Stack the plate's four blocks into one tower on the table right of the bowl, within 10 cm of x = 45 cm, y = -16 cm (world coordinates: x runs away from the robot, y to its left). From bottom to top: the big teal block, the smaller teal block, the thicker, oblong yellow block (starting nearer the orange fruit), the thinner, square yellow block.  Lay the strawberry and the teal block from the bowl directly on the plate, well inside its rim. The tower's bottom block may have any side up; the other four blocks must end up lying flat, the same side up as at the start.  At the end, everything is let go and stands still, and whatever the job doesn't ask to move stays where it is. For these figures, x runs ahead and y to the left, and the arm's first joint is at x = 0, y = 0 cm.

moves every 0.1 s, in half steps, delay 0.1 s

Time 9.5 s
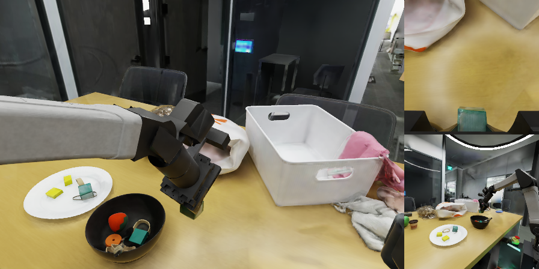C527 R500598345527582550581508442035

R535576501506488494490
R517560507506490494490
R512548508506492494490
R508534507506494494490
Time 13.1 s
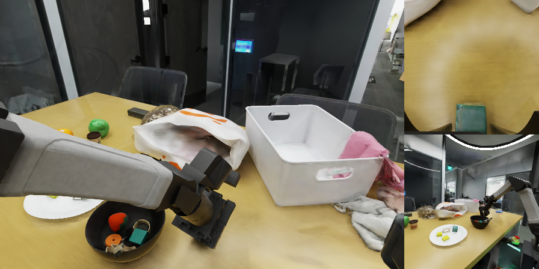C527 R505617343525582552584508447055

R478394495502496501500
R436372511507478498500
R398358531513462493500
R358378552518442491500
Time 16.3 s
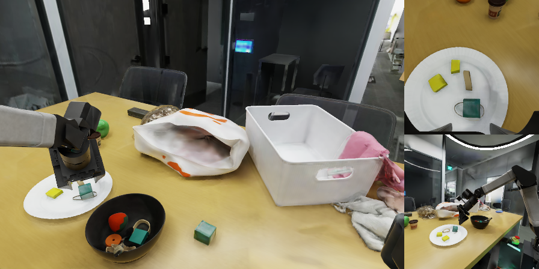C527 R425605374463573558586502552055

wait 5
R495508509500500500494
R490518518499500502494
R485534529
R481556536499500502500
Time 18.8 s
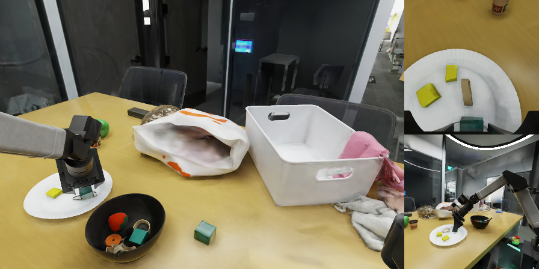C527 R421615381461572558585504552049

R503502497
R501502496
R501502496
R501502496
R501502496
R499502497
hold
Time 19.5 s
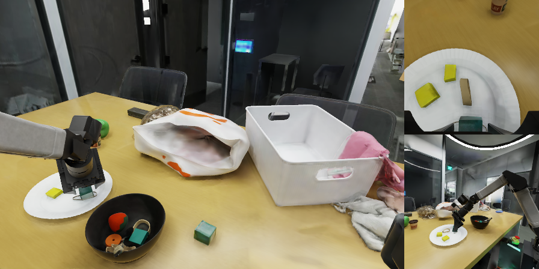C527 R421615381462572558586503552049

hold
hold
R501500498500500500460
R500500500500500500460
R500500500500500500465
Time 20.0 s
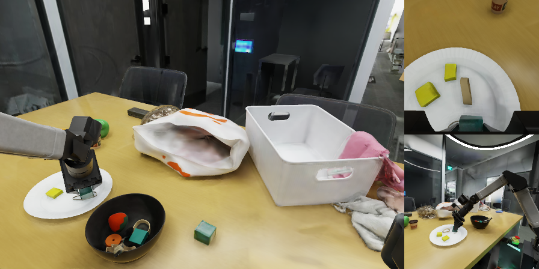C527 R421616381462572558586504552032

R500498500500500500471
R500498500501500498471
R500498500501500498471
R502486501
R502472501
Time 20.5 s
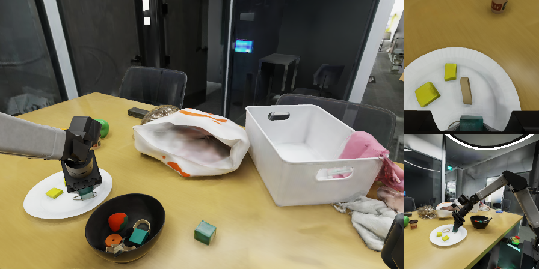C527 R421616381462572558586503552029

R506440495498500499490
R509410490496500501490
R539378475494512500490
R569354461494524498490
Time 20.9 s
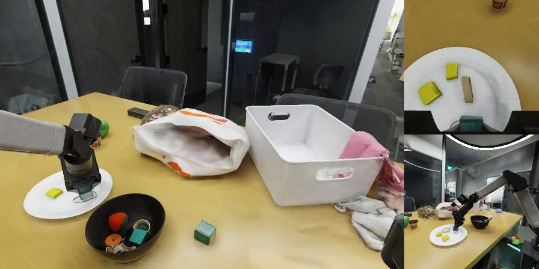C527 R421613380462574555586505551029

R609364440494538498490
R640386426492550498490
R653424413485560500490
R649454404479566502490
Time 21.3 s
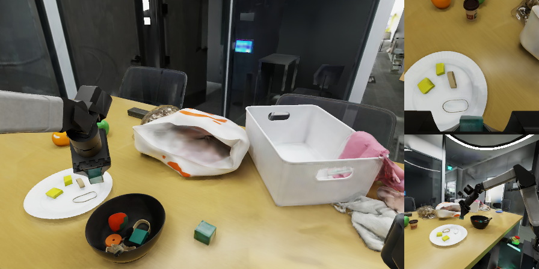C527 R438595374474575561593503536029

R641476397476568503490
R638484394476570503490
R638486394478572504490
R637486396478572504490
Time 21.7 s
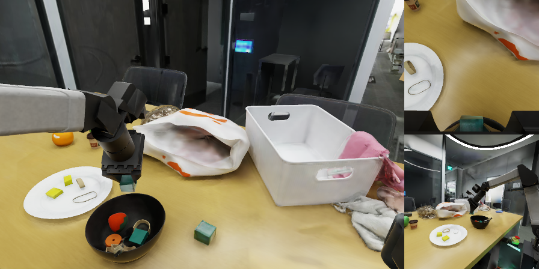C527 R463593362495581559600504502029

R637488402480568502490
R639488411483564501490
R633494430490556499490
R626510445489548501490
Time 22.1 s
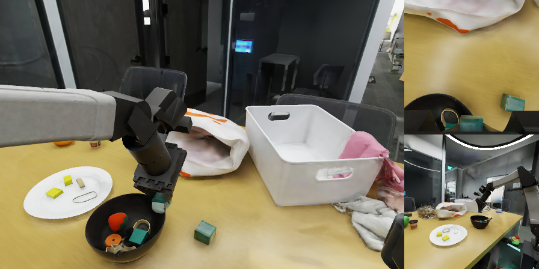C527 R486593348515585550595502468029

R598534461490536505490
R578542478492528506490
R547534491494518505490
R530522503497514503490
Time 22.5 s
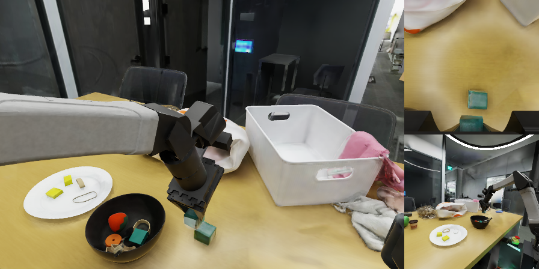C527 R502599341522588542587501451029

R520502508502510501490
R518492510504508499490
R516486509505506497490
R514486509505506497490
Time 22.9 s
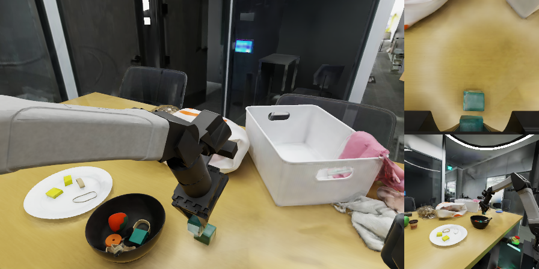C527 R503602341522589539586501449029

R516486509505506497490
R516486509505506497490
R512488508505504497490
R507496504
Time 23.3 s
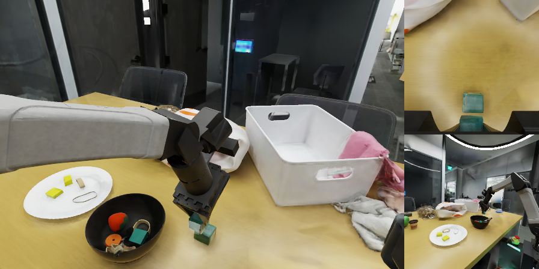C527 R504601342524589540585501448029

R504502499
R503502499
R503502499
hold
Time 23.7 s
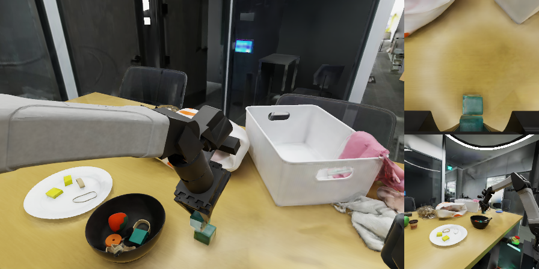C527 R504601342524588541585501447029

hold
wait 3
R505508510
R511516520
R514526528
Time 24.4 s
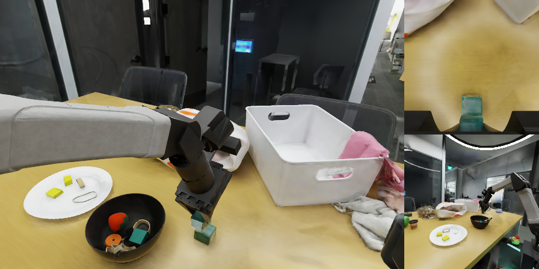C527 R505601343524588541585501447029

R511532531
R505532525
R503526518
R498518512
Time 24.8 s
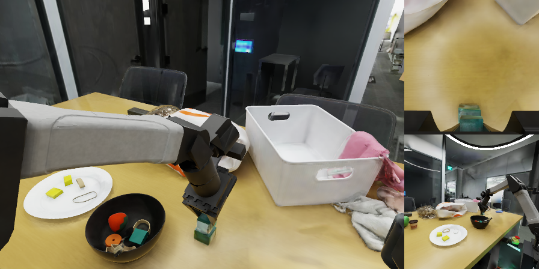C527 R508606346524589540584501446029

R495516509
R492516506
R489520503
R485522500
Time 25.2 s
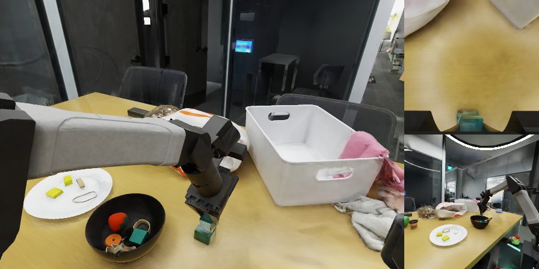C527 R510607348526587542584501446029

R483526495494496505490
R481526494494496505490
R479526493494496506490
R479526493494496506490
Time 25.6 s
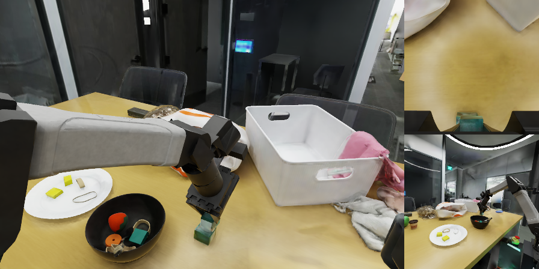C527 R510607348526587542584500446029

R479524493494496505490
R481522494494496505490
R484514497
R493502502
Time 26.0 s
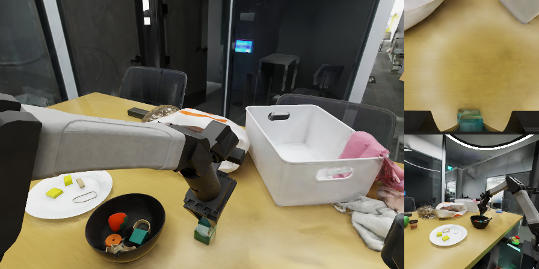C527 R508610347525588540584501446029

R496502501
R496502499
R497502497
R499502497
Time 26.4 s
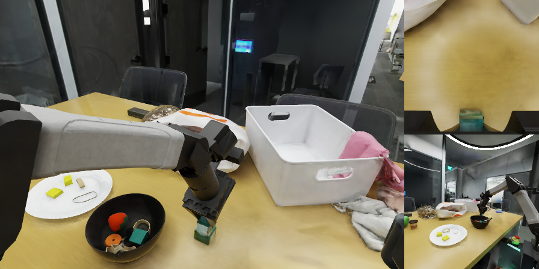C527 R508610347524588541585501447029

R499502497
R499502497
hold
R499502497
R499502497
hold
R499502497499500502519
R499502497499502502519
R499502497499502502518
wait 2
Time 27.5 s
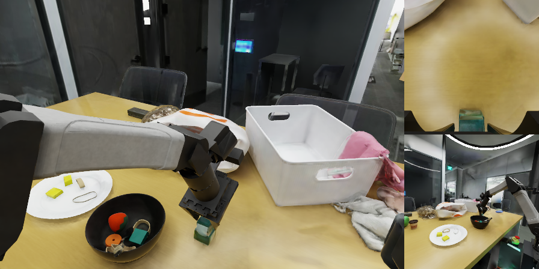C527 R508610347524588540585501447047

hold
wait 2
R499480496
R499464496
R479436500501498498500
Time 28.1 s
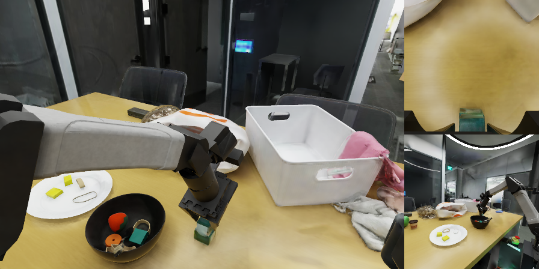C527 R507611347523589539585501447047

R464408508503494497500
R420398536508482494500
R380392561516468490500
R350400577518456489500
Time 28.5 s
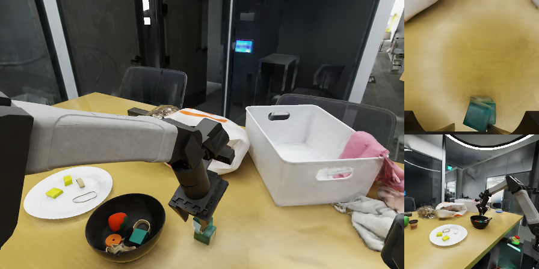C527 R499607347518591536588502452047

R336424575517448493500
R338450569514442496500
R342464564513438498500
R343466567515432498500
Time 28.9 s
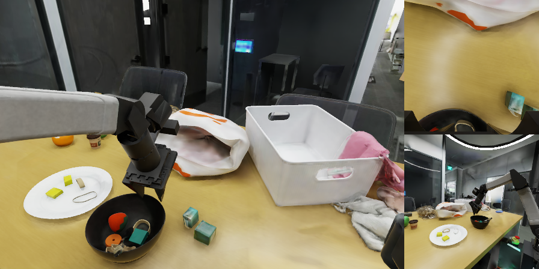C527 R472601359508590543598502478047

R340460570517430499500
R339460574519430500500
R340462578518430502500
R342468585518434503500
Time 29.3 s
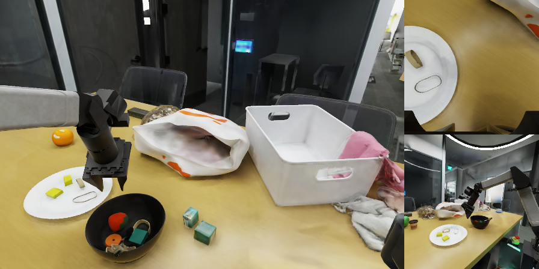C527 R445601367492589544599502513047

R344482586514438502500
R351498575510448503500
R359506569508456502500
R389510562507470504500
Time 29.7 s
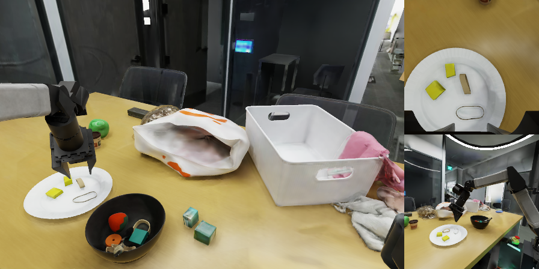C527 R419601380478587544590502543047

R417514558507480504500
R451514543507490504500
R475512534505494504500
R488500524508498502500
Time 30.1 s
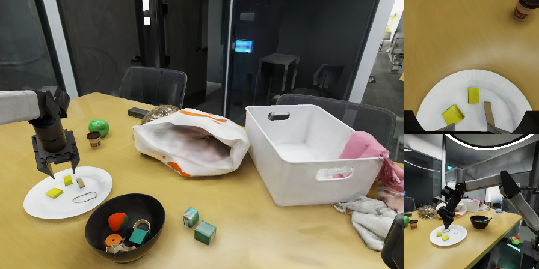C527 R405607386473587540585502553047

R492486525510498503500
R495476524511498504500
R497476524511498504500
R495476524511498504500
R495476524511498504500
R495478522511498504500
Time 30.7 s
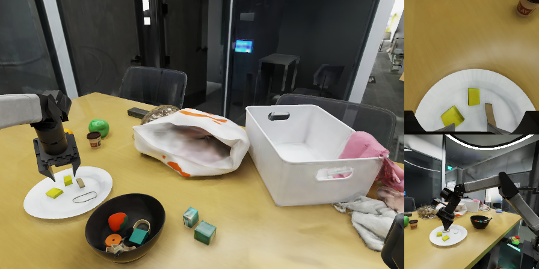C527 R405608387473588540585503553047

R494482519510498503500
R496488513508498502500
R497490510
R498494506
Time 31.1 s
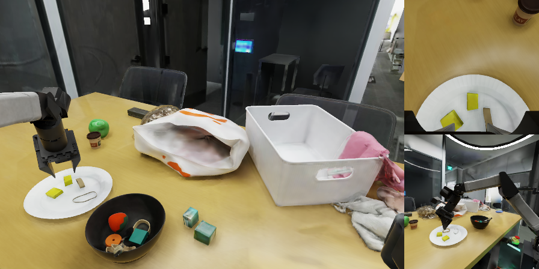C527 R404607389471586543585502553047

R499496502
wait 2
R515494492500502500500
R528492486498506499500
R563482467500518500500
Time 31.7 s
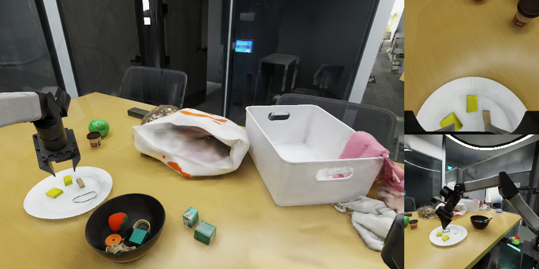C527 R404606389471585544584501554047

R596472448500528500500
R629452427500546500500
R646432428506560500500
R651428423507570498500
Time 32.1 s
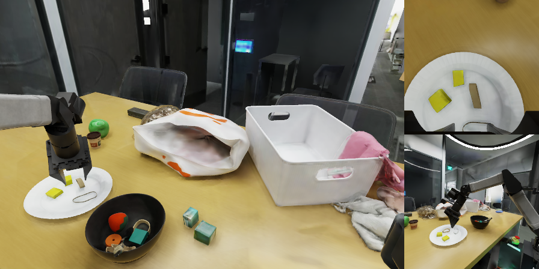C527 R418607380476587543590504543047

R653436418506576495500
R651450413501580496500
R650462406499584496500
R649468404497584497500
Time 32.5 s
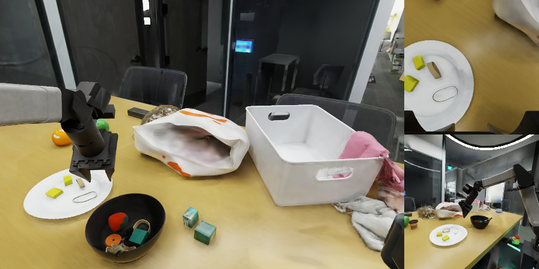C527 R442597369493586551600503509047

R648468399497584497500
R647470399497580497500
R644476392494576498500
R631486394494566500500
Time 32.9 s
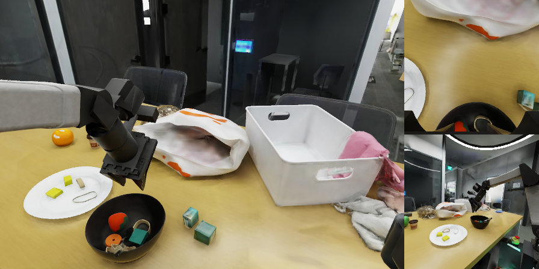C527 R468592357514585551595503470047

R618496396492556500500
R591506409491544501500
R568514423491534501500
R537524440491524501500
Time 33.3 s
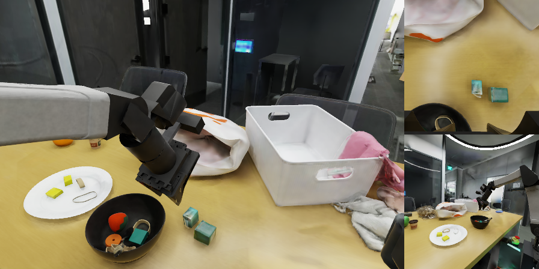C527 R489590345528584546584502445047

R517532453491518503500
R502530467492514504500
R501518477495512503500
R502510482496510499500
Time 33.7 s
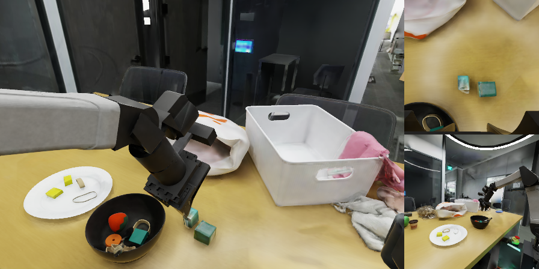C527 R492593341529586543581502441047

R503510482496510499500
R502510482496510501500
R500510479496510501500
R502508482496510501500
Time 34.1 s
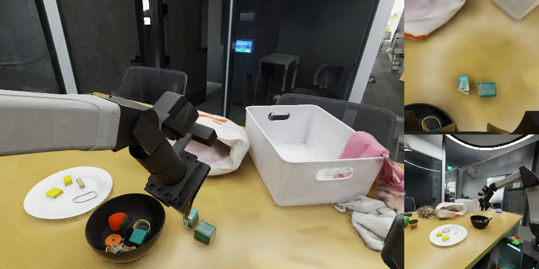C527 R492594341529586542580502440047

R502502486496508499500
R502494492
R499492496
R499492497
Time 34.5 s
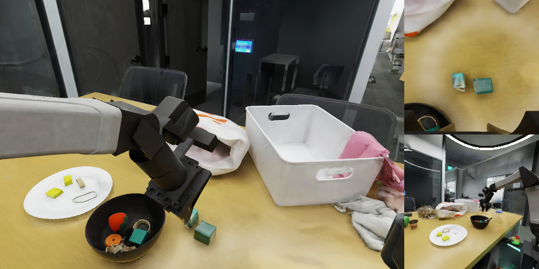C527 R493595339531587539578501437047

R496494499
R496496499
hold
hold
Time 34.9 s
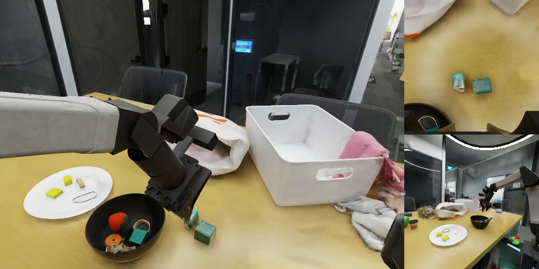C527 R493594339532586540578500437047

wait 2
R498502512494482500506
R499504523490466499506
R503506530480440496500
R507516538472418496500
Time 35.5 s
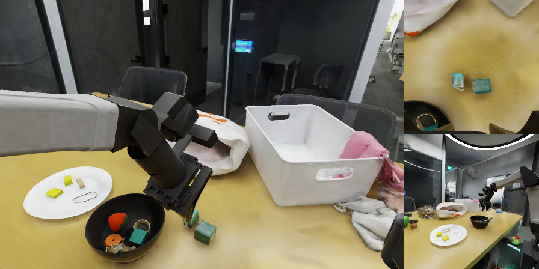C527 R494593339532586540581497441053

R499530537465404499500
R491540531460398500500
R486540525460398502500
R487536521461400503500
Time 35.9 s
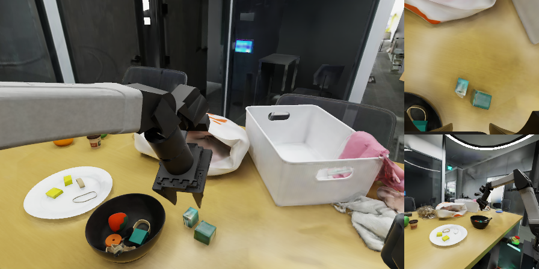C527 R497593345521590538597487478053

R489536522463400503500
R491538522463400503500
R491544522463402503500
R488550524463402503500
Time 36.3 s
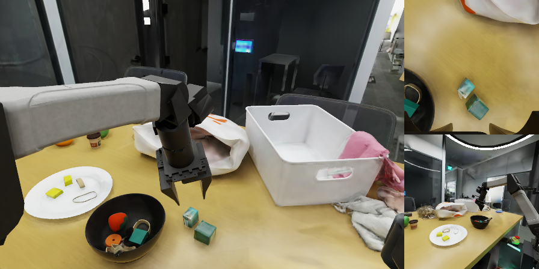C527 R499594349510595530596483523053

R488560526466406502500
R490566526466410502500
R490566520474436502500
R490562512482460505500
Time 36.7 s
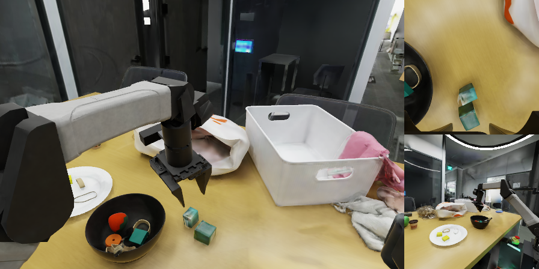C527 R499599354502598520578486561053

R489548501487478507500
R494540500490486505500
R494540500490490505500
R492540500490492505500
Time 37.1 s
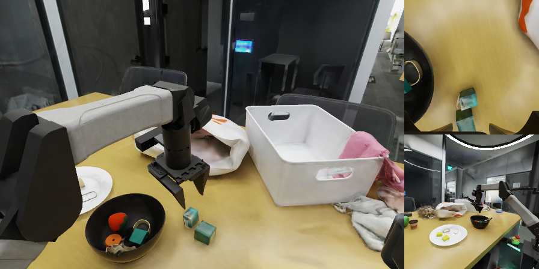C527 R499600355500598518571488569053

R492540500490492505500
R492540500492492506500
R492536500492494506500
R494526498494496505500
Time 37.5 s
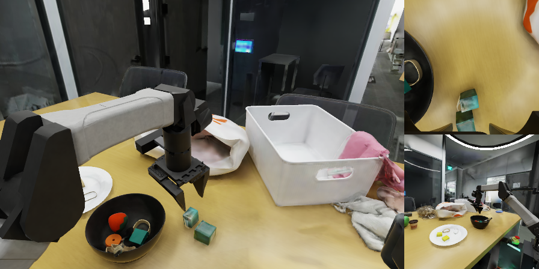C527 R499603355499599516570490571053

R496514501
hold
R499496502
R499496502
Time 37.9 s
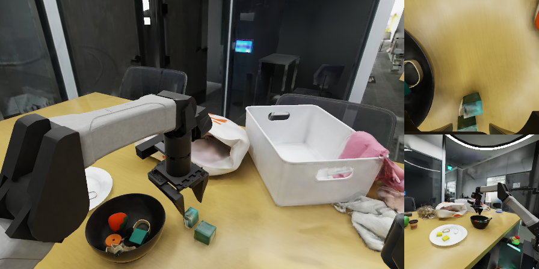C527 R498606355497599513569492572053

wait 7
R499512504498500499500
R496528507494500498500
R497544510492500500500
R498558512492500500500
R503556511494502498500
R509542511
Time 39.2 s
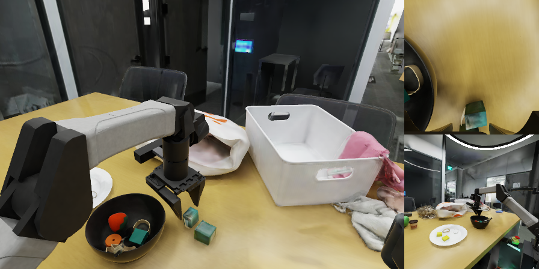C527 R496611355495599509568497574053

R514528510502504494500
R514524510502504494500
R512522510502504494500
R508524507
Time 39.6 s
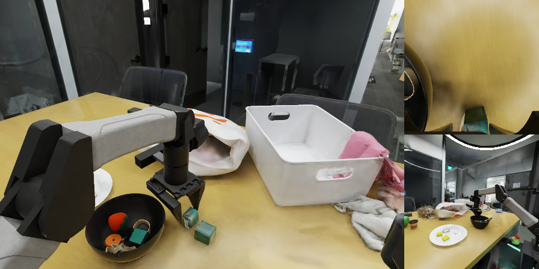C527 R496614356495600509567497574053

R509522505
R508516507
R510510509
R510510509
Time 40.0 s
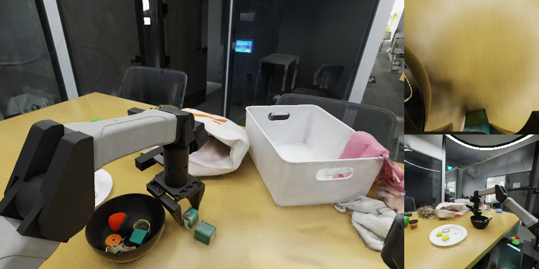C527 R496616355495600508567497574053

R508510507
R507510504
R504510501
R502506501
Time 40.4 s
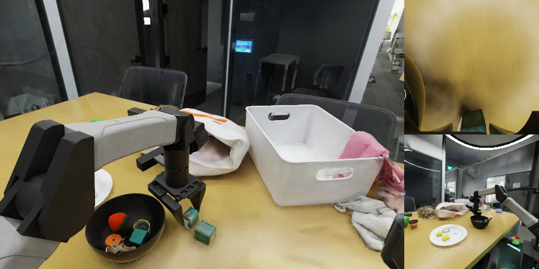C527 R497616356497600509568495573053

hold
hold
hold
hold
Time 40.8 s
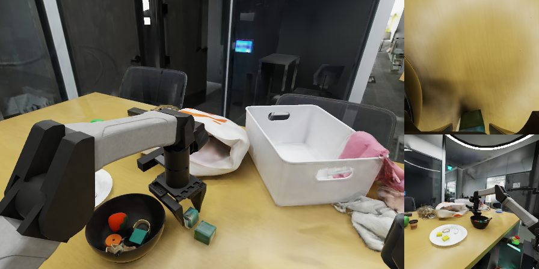C527 R497617356498600509569495573053

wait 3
R500500500499500502460
R500500500499500502460
R500498500499500502461
R500496500500500500470
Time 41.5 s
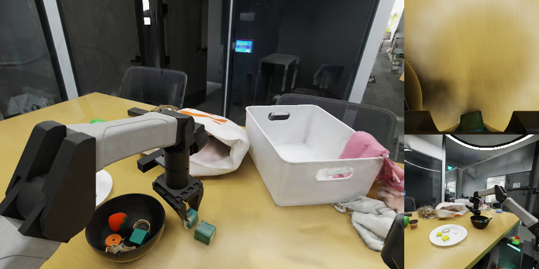C527 R497617356498600509569495573030

R500496500500500500470
R500496500500500500470
hold
hold
hold
